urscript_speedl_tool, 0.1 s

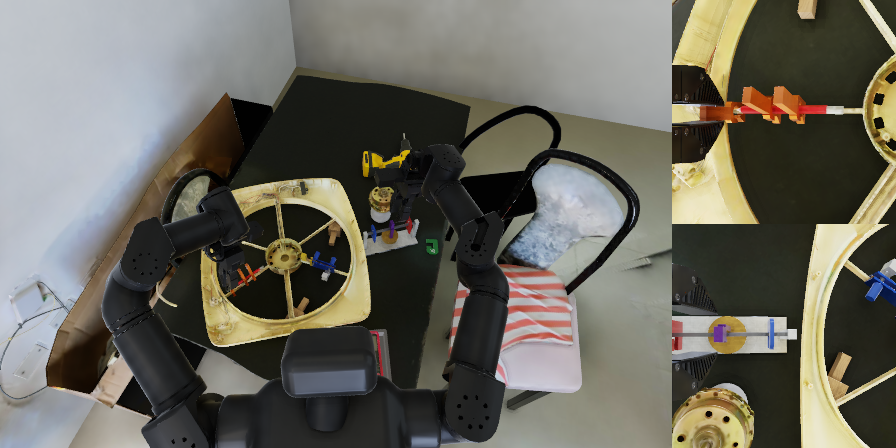R 178 1015 738, -17 98 -5, -25 1 97, 36. L -348 1069 520, -21 96 -18, 65 0 -76, 14. Camera 1185, -1 82 57, 100 2 0

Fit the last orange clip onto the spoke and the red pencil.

speedl(in_tool([0.000, 0.000, 0.000, 0.00, 0.00, 0.00]), a=5) # right
rq_move(166) # right
speedl(in_tool([-0.006, -0.005, 0.004, 0.00, 0.00, 0.00]), a=5) # left
rq_move(255) # left
